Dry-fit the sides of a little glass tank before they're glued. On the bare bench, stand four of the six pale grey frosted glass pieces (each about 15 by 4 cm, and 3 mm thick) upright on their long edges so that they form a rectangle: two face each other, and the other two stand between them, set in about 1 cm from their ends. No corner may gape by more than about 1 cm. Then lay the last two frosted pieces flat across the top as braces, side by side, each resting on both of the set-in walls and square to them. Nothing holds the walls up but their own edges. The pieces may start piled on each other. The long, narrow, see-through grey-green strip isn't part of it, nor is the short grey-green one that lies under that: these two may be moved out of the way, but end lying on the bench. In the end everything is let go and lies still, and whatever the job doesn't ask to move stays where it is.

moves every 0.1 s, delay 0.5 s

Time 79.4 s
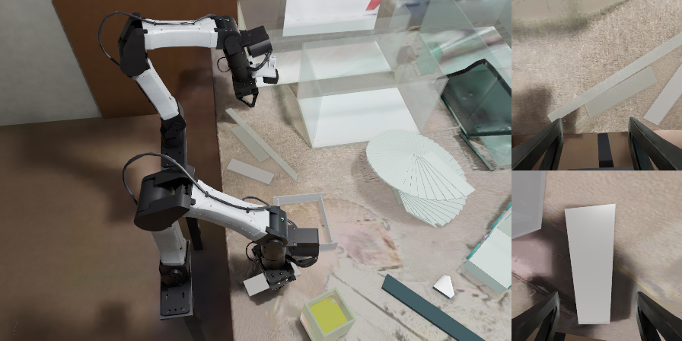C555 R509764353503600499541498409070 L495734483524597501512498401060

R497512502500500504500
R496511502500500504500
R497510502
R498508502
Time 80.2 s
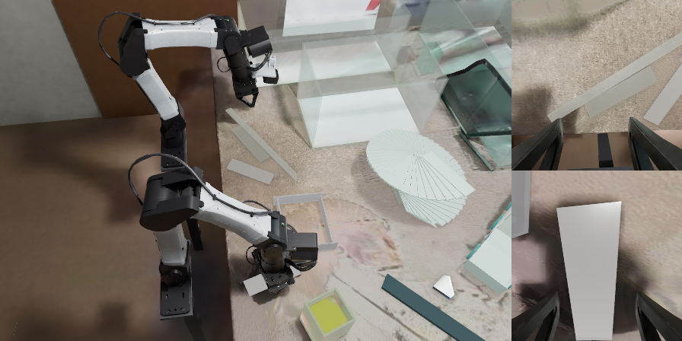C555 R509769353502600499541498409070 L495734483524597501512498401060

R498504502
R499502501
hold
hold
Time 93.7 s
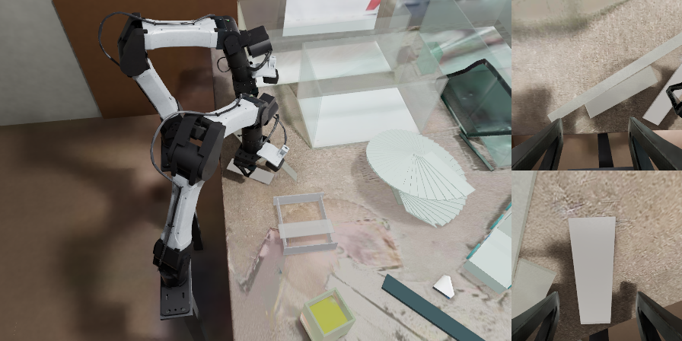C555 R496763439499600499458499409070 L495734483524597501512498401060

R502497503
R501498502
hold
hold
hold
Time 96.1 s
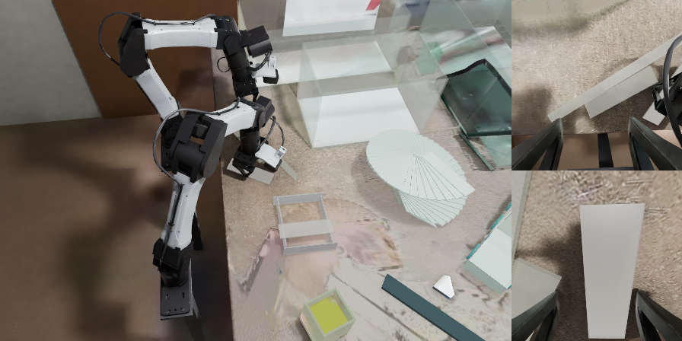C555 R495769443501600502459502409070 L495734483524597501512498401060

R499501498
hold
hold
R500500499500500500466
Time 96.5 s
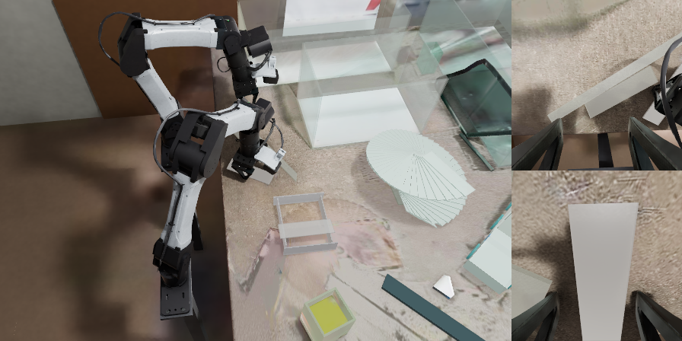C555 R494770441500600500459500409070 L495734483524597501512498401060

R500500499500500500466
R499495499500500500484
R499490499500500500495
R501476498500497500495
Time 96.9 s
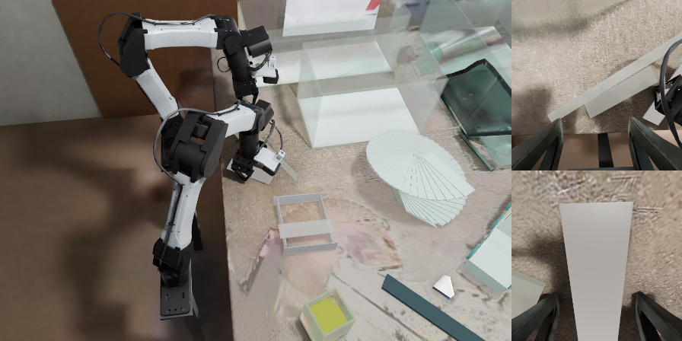C555 R493771441499600499459499409070 L495734483524597501512498401060

R503462498501495499495
R510448501504490497505
R517436505508485496500
R526441497509483495500
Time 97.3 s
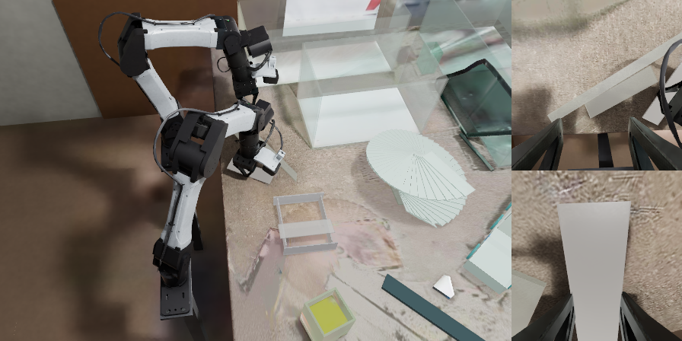C555 R493771441500600500459500409042 L495734483524597501512498401060

R535452488509483495500
R533465485507485495500
R533473481506485496500
R533475478506485495500
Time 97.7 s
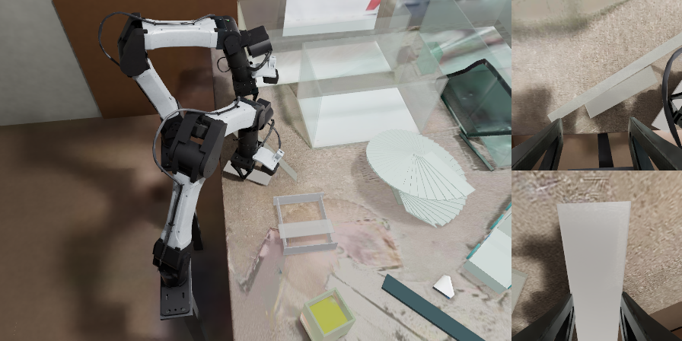C555 R491764437495600492466491407042 L495734483524597501512498401060

R535477472505485495500
R525479479504488496500
R523483478503487496500
R526484474503486496500
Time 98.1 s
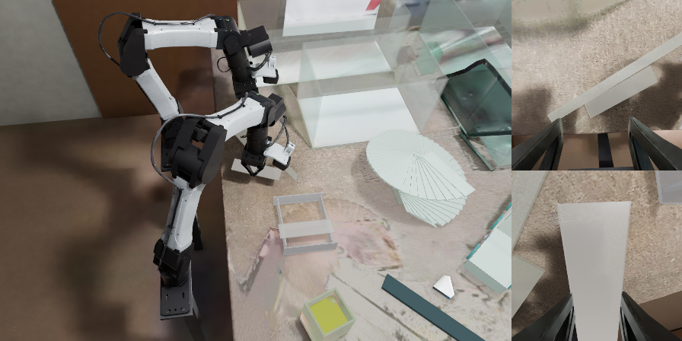C555 R499757432496600495476494403042 L495734483524597501512498401060

R530484468503485496500
R525483476503489496500
R524483477503487496500
R526483474503486496500
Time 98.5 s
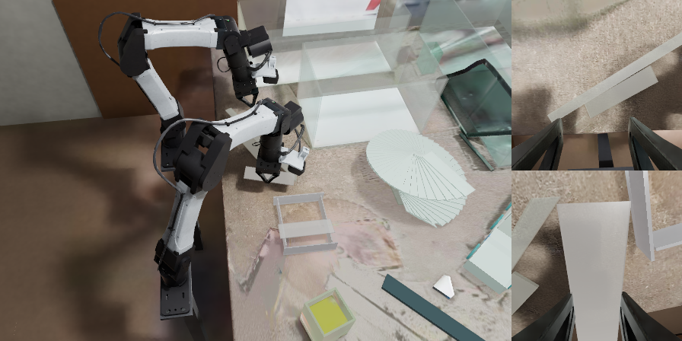C555 R508755425497600497485496401042 L495734483524597501512498401060

R530483471503486496500
R526483477503489495500
R523485483503489495500
R522486485503490495500
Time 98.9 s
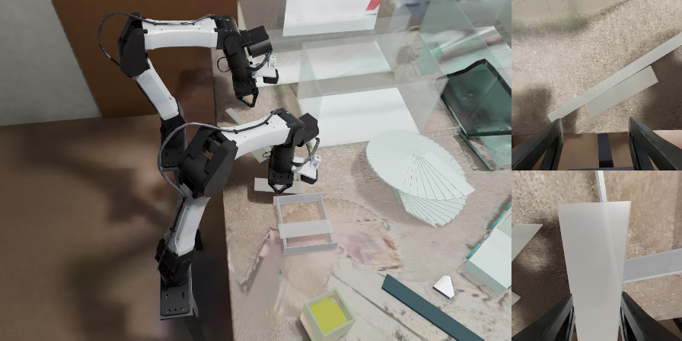C555 R515755416496600497494497400042 L495734483524597501512498401060

R521487486502491495500
R520488487502493495500
R518490491502495495500
R517493494502496495500
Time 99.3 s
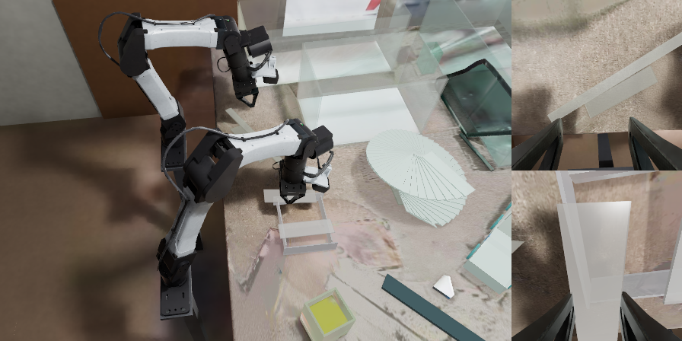C555 R522755407496600497503497400042 L495734483524597501512498401060

R517495494502497496500
R515496494501498496500
R513497495501498497500
R513498495501498497500
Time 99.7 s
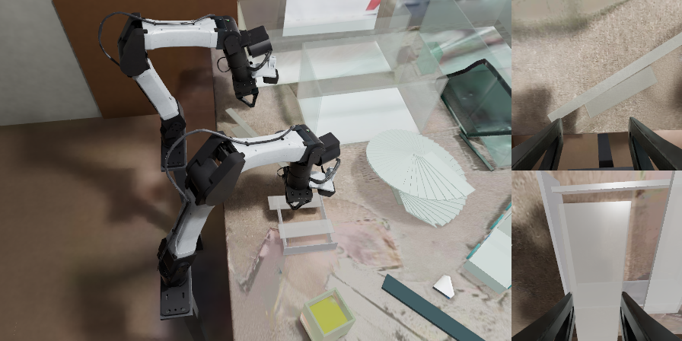C555 R525755403496600497510498400042 L495734483524597501512498401060

R513499494501498497500
R512499494501499497500
R509498495
R507497496
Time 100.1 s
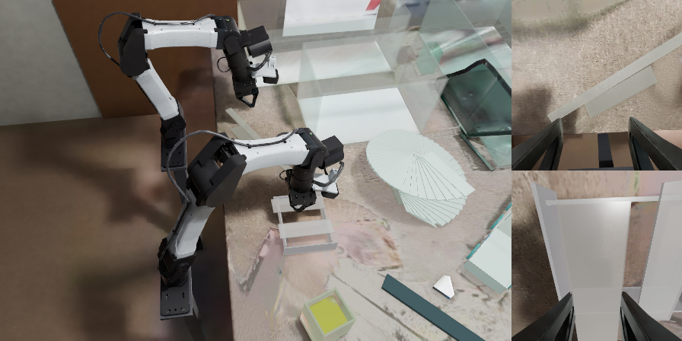C555 R527756401497600498511499401042 L495734483524597501512498401060

R506497497
R506497497
R506497497
R505497497
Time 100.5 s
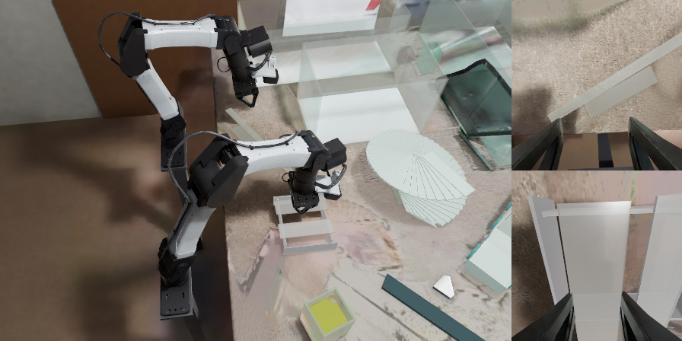C555 R529756400498600499512499401042 L495734483524597501512498401060

R505497499
R503498500
R503497500
R503497500
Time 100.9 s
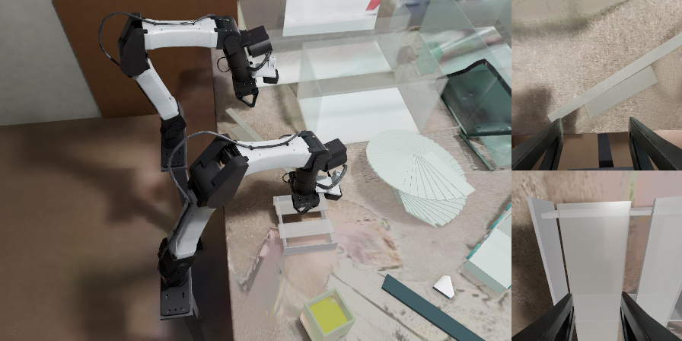C555 R529756400499600499512499401042 L495734483524597501512498401060

R502498500
R502498501
R502498501
R502498501
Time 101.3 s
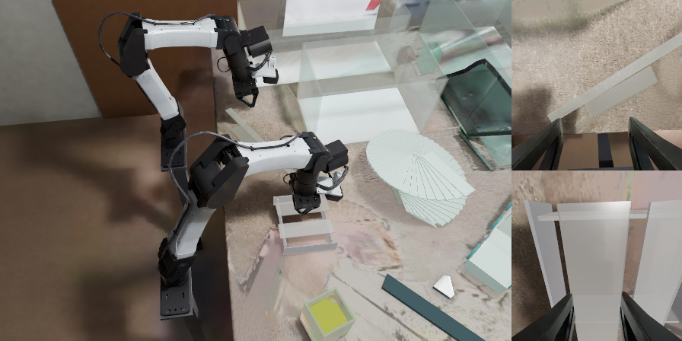C555 R530756400499600499513499401042 L495734483524597501512498401060

R502498501
hold
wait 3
R499503500
R499506500
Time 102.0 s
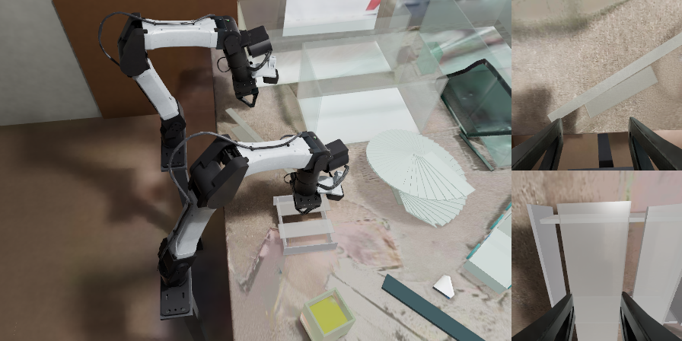C555 R531756400500600499513499401042 L495734483524597501512498401060

R498506499
R495509498
R494512497
R492514497499500503500
R490515495498500504500
R490514495498500504500
R490512496498500504500
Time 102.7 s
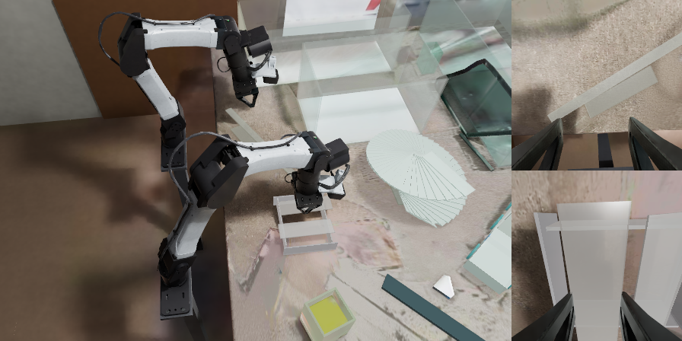C555 R532756400502600501513500401042 L495734483524597501512498401060

R490511495498500504500
R490511496498500504500
R490511496498500504500
R491511496498500504500
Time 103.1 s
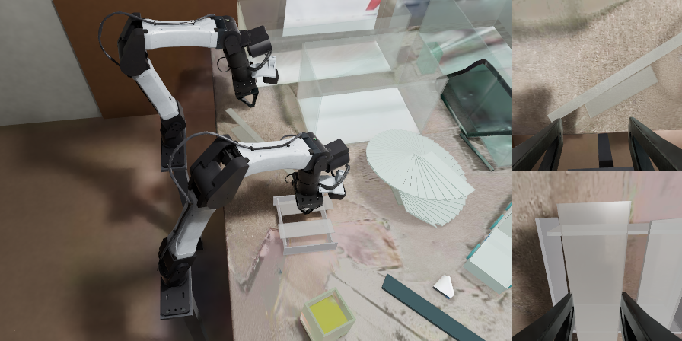C555 R533757401503600501513501401042 L495734483524597501512498401060

R493508497498500503500
R495505498
R497502499
hold
hold
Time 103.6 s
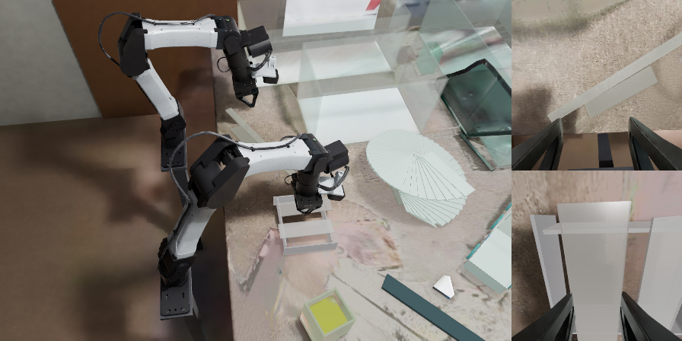C555 R532758400502600501513500401042 L495734483524597501512498401060

R500499500500500500514
hold
R500499500500500500496
R500500500500500500490
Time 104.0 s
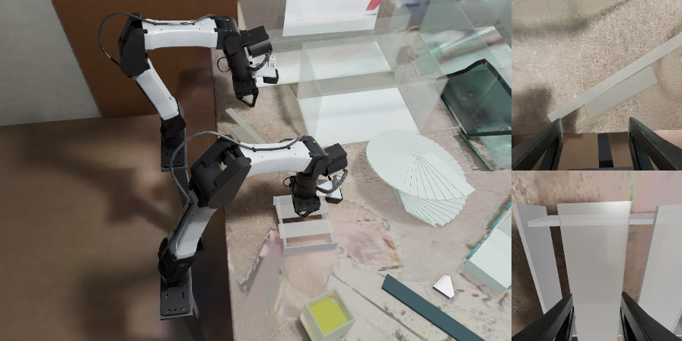C555 R530760399500600499513499401042 L495734483524597501512498401060

hold
hold
hold
hold
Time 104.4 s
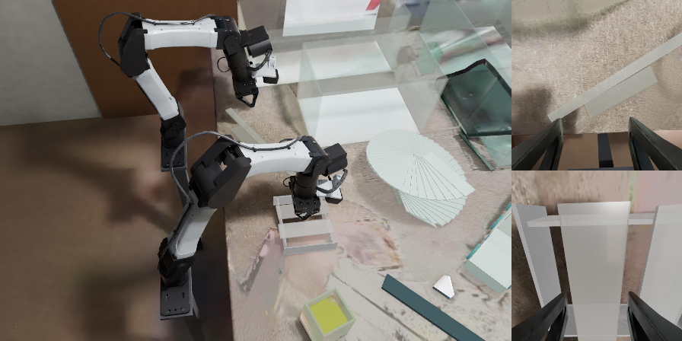C555 R530760399500600499513499401049 L495734483524597501512498401060

R500499500500500500509
R500500500500500500509
hold
hold
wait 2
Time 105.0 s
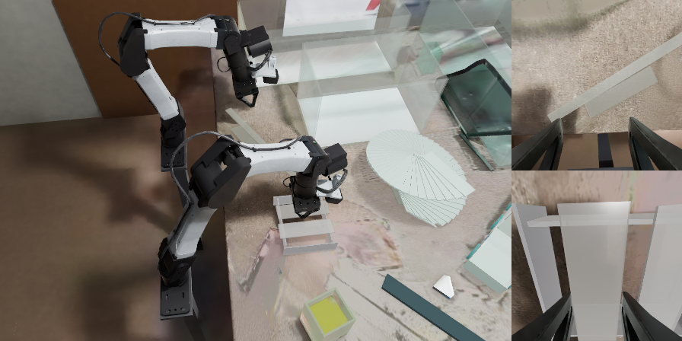C555 R530760399500600499513499401047 L495734483524597501512498401060

R500499500
R500498501
R500497500
R501495501
R502493501
R502491501
R504485502
R506478503502500497500
R506464500502500495500
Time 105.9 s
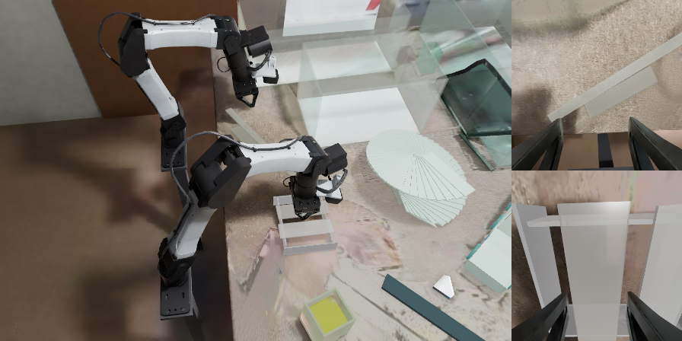C555 R530760399500600499513499401053 L495734483524597501512498401060

R505453496503500493505
R502440490503500490513
R502429484504500486511
R503435485504499486508
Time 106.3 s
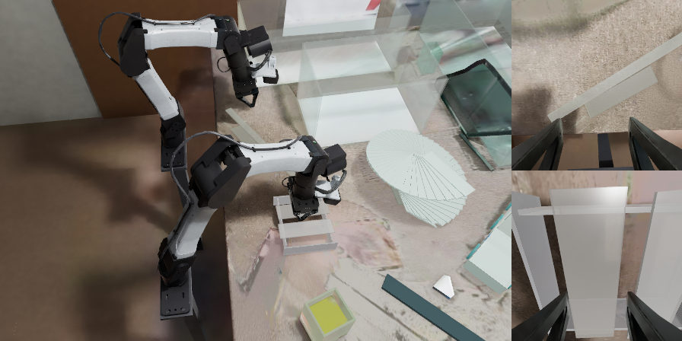C555 R529759398497600498513498401053 L495734483524597501512498401060

R504447487504499487500
R505467493503499491500
R504479497502499494500
R505484499502499495500
